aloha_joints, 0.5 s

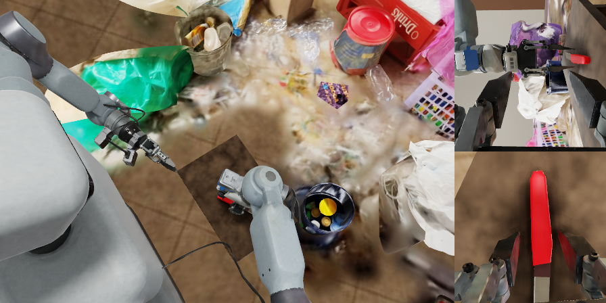R joints -15 61 -54 93 -16 -29 -69, 326 -10 164, -12 17 -98, 84 55 -1, 39. L joints 49 -26 58 -76 69 -10 -72, 220 163 245, 32 -95 0, 0 1 -100, 55. Camera 170 -207 1371, 18 27 -95, 84 -54 0
[0.850, -0.460, 1.004, -1.333, 1.209, -0.168, -1.255, 0.54, -0.258, 1.067, -0.942, 1.627, -0.287, -0.500, -1.198, 0.39]

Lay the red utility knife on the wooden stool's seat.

[0.850, -0.460, 1.004, -1.333, 1.209, -0.168, -1.255, 0.54, -0.152, 0.862, -0.901, 1.836, -0.204, -0.495, -1.286, 0.39]
